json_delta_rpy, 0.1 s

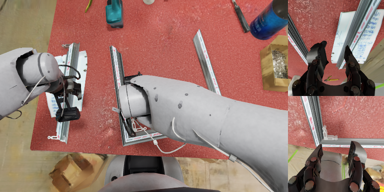R 312 -3 129, -1 0 -100, 16 -99 0, 60. L 400 271 120, -1 0 -100, -13 99 1, 38. Camera 234 -2 753, 22 -1 -97, -4 -100 0

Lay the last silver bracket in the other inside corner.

{"right": {"position": {"x": 1.7, "y": -3.3, "z": 3.8}}, "left": {"grip": 0.32}}
